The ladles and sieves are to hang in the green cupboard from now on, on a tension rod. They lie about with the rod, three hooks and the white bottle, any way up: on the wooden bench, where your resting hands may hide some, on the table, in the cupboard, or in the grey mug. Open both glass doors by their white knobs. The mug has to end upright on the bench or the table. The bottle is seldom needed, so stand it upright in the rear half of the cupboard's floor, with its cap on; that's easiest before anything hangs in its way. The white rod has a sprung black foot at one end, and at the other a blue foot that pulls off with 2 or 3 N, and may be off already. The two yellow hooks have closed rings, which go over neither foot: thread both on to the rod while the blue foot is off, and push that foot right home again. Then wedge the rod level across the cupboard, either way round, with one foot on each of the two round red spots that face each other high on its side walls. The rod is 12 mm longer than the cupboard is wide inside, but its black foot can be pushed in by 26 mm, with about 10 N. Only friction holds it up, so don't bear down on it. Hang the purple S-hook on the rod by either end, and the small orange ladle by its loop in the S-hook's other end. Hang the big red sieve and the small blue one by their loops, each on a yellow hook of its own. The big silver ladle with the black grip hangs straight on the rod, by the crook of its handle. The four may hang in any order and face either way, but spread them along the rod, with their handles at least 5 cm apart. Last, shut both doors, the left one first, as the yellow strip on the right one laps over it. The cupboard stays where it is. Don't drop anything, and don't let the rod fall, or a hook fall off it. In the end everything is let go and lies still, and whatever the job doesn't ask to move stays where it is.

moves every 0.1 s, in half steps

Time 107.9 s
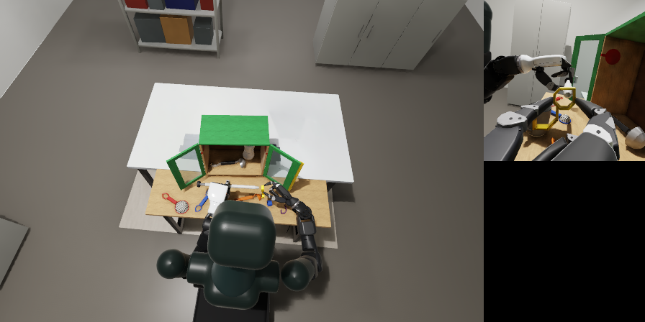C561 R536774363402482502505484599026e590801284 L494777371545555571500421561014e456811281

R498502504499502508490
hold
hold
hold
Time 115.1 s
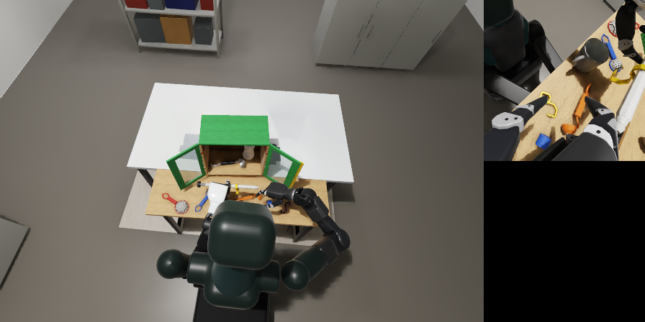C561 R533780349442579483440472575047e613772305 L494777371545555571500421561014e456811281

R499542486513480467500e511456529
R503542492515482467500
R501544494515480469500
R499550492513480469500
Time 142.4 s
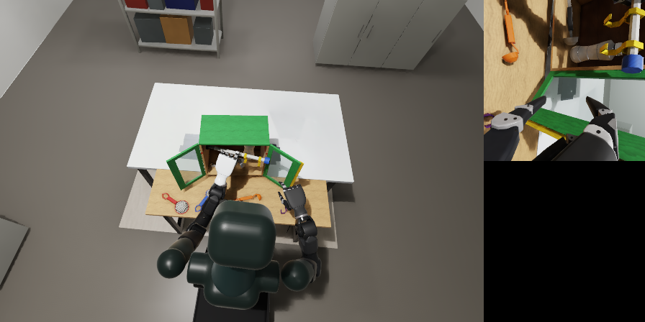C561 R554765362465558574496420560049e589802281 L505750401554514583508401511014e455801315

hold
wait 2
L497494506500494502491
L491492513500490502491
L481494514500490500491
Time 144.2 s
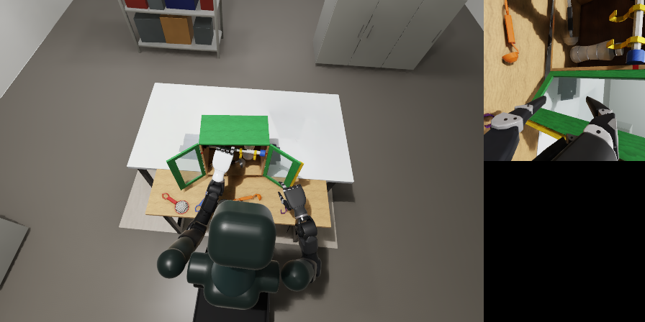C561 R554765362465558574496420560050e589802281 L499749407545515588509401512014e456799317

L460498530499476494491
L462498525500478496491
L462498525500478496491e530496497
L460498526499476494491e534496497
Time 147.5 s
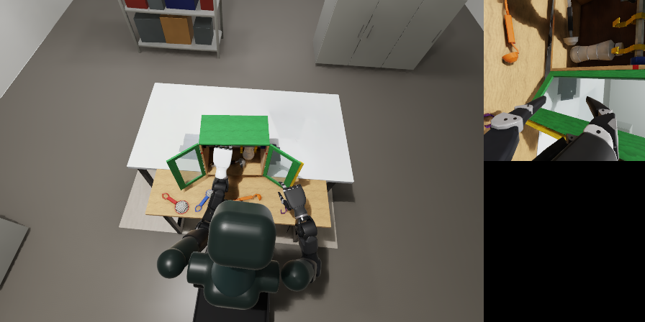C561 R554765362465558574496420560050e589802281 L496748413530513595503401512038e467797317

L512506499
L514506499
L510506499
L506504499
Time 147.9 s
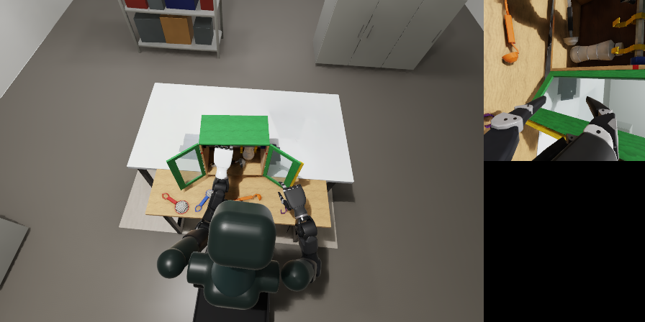C561 R554765362465558574496420560050e589802281 L497748412530513594504401512039e467798317

L499508488
L494512476
L484522455498500500500
L479534446494498501500
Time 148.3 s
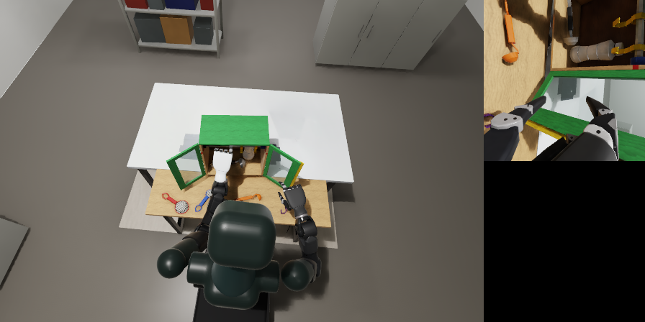C561 R554765362465558574496420560050e589802281 L496749407531513594504401512039e466800313

L482532451492498501500
L487538467488500501500
L490536477488500501500
L490534483490498501500
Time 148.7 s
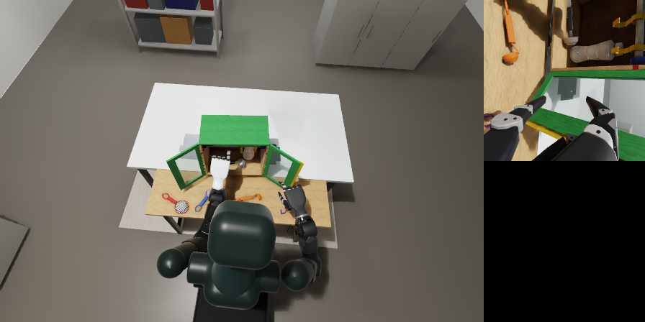C561 R554765362465558574496420560050e589802281 L493754401531519593505402518039e464804306

L495528486492498501500e484510481
L497524488492500501500e483508487
L493518491
L491518493494498501500
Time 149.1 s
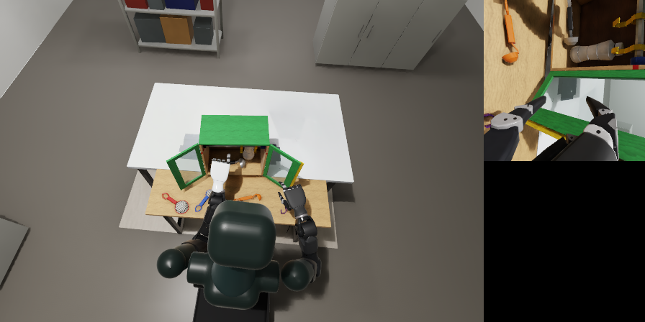C561 R554765362465558574496420560050e589802281 L493758399531523592506403522039e462805303

L493518493494498499500
L495516490494500499500
L495514492
L498510496
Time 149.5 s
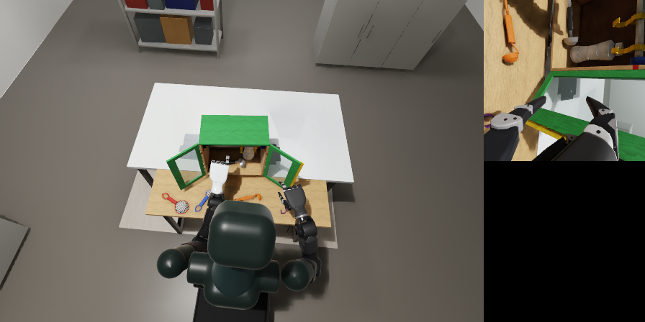C561 R554765362465558574496420560050e589802281 L492760397530525592506403524039e462806301

L500506498
hold
hold
hold
hold
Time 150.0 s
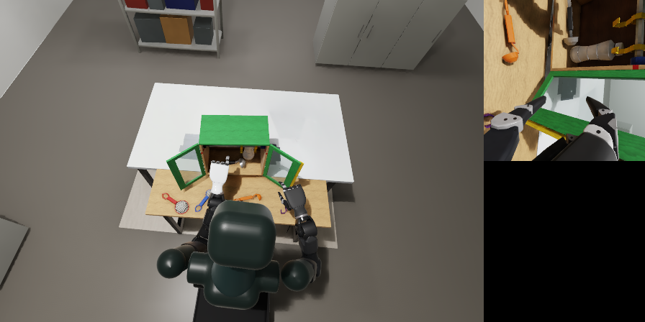C561 R554765362465558574496420560050e589802281 L492761397530525592506403525039e461806301

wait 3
L501510508494500501500e497498506
L502536528480502500500e488494521
L506566550462502501500e475488540
L502590564450500504500e465482559
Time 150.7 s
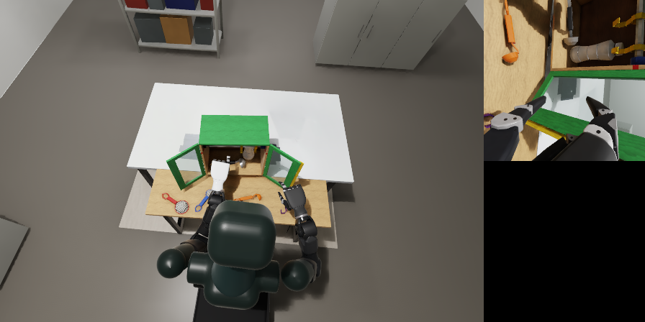C561 R554765362465558574496420560050e589802281 L493773403532545584505411545039e459805305

L496600563442500507500e460474570
L485602556441498509500e460470570
L476588544447496509500e464468565
L475566530457496508500e471470555
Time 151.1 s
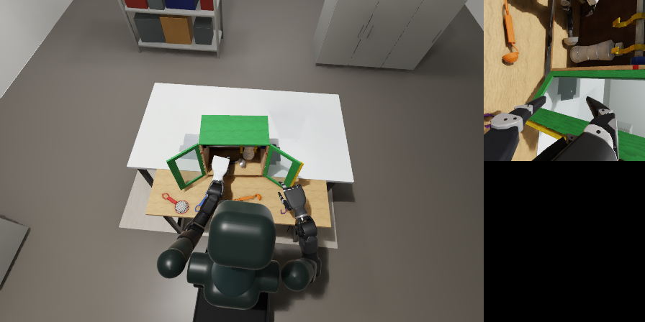C561 R554765362465558574496420560050e589802281 L491796412529577557508438578039e452800316

L480534520474496506500e479478538
L489506513492498505500e490488519
L497496506
L498498504
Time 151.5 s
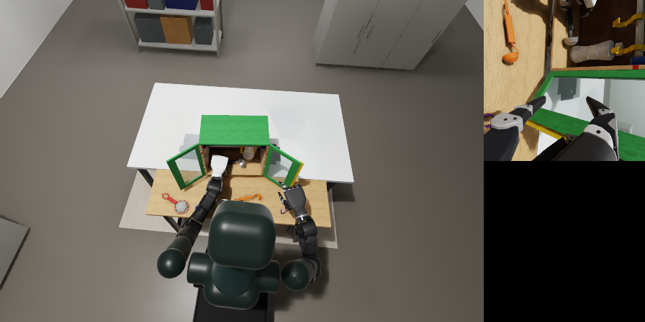C561 R554765362465558574496420560050e589802281 L489799413527581552508445583039e450798320

hold
L498498502
L498496502
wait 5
L503510506
L505516512
L505512510
L505510508e537506487
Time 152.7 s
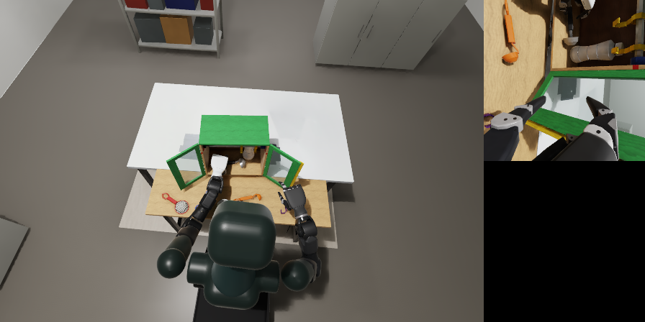C561 R554765362465558574496420560050e589802281 L488801415525582552509445583039e451798320

L509508509e545508484
L512514505
L509516505
L505512508
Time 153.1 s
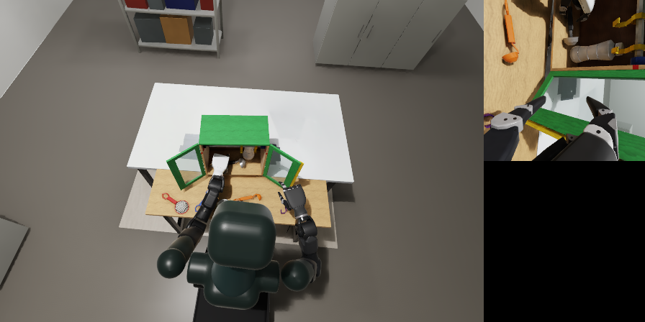C561 R554765362465558574496420560050e589802281 L490802417526581552508444583039e456798319

L507512507e522500494
L506512503e524502494
L506512499498500498460
L504508498498500498460
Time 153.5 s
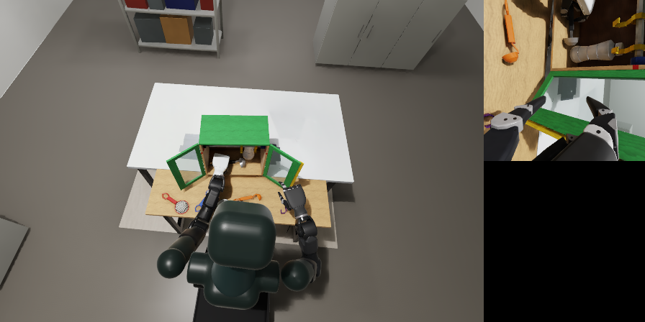C561 R554765362465558574496420560050e589802281 L490803418526581552508444583018e458798319

L502504498500500500488
L502502500500500500488
L502502500500500500488
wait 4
R505514493497496492494 L502494496
R513526487497492484494 L501488494
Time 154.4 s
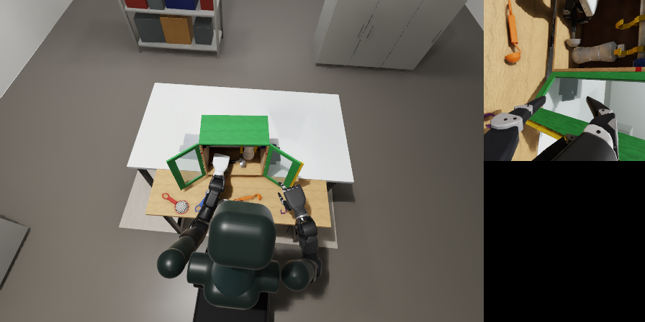C561 R554767361464559572492421561050e591801280 L491803418526581552508445583018e459798319

R519536484494490474500 L501478488
R523542484493488468500 L503466486
R519540486495482466500 L505462486
R517538486497480466500 L505462488
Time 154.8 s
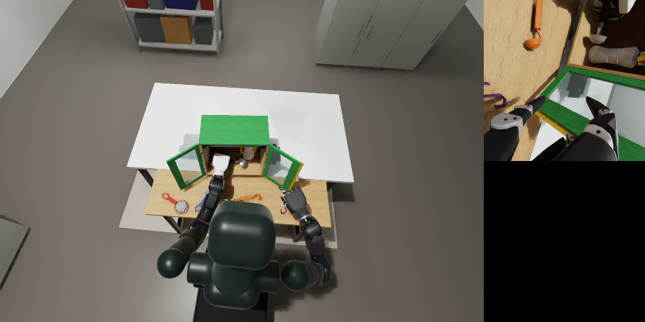C561 R557773358470567568471426560050e600797276 L491799415526582551508445583018e459798318

R517536490497480466500 L503474492
R515536493497480466500e571446488 L502486498
R516534495499478468500e576438491 L500494500
R522536494499478464500 L500496500
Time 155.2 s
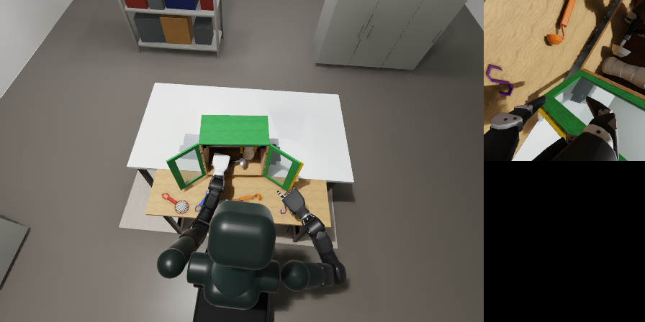C561 R559780357474573563447435554050e611788273 L491797414526582552508445583018e459798318

R526538498499480464500 L500494500
R524534498501478466500e558434503 L500494500
R526534500501476468500e560426503 L500496500
R536538497499476464500
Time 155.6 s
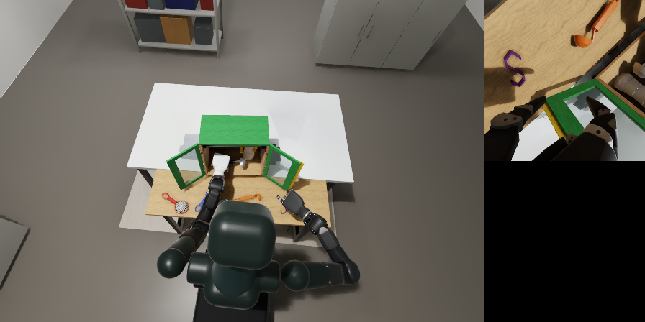C561 R562788355480578559426449544050e621777273 L491797414526581552508445583018e459798318

R540540498499478466500
R536538497499476468500
R540540496499474468500e552396521
R542538500501474468500
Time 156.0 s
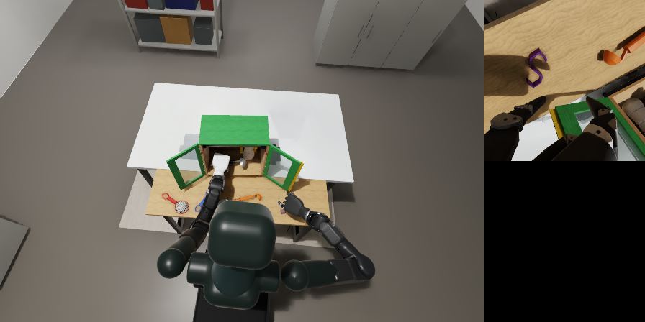C561 R566798353485582555411465529050e629763276 L491796414526581552508445583018e459798318

R543534504501474468500
R533530507502474472500
R523512510502484482500
R520506516505484484500e507454536
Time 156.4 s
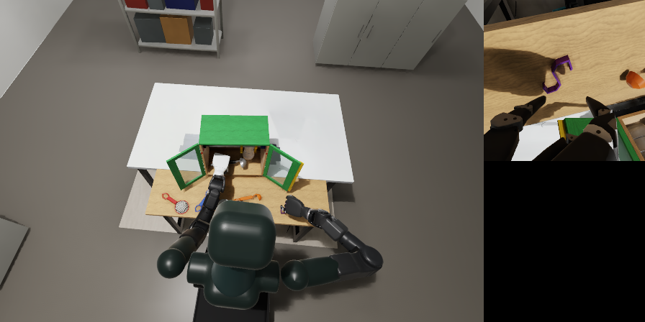C561 R570805353489585552403479514050e632752282 L491796414526581552508445583018e459798318

R515516511502478482500e504452540
R517512513503482484500
R514500521507484485500
R509504515503484488500
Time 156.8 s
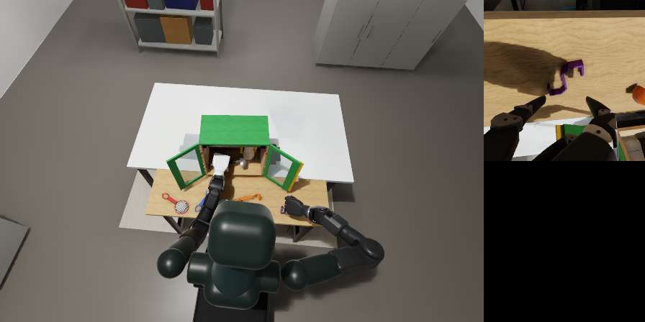C561 R572809354491586551401489502050e632746288 L491796414526581552508445583018e459798318

R507508511501486488500
R510502517503488490500
R505502516503486490500
R507504513503484490500
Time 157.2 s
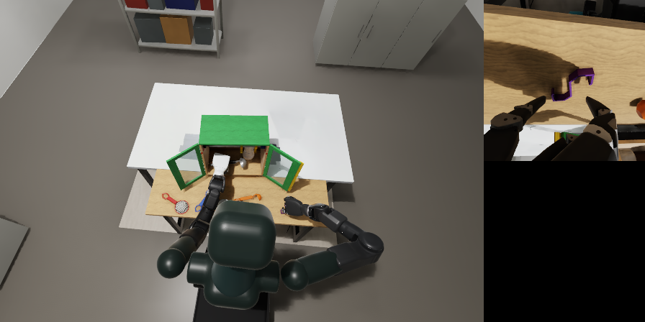C561 R574812354493586550400496493050e632743292 L491796414526581552508445583018e459798318

R503500514503486492500
R501496512503494494500
R499494508
R498496504
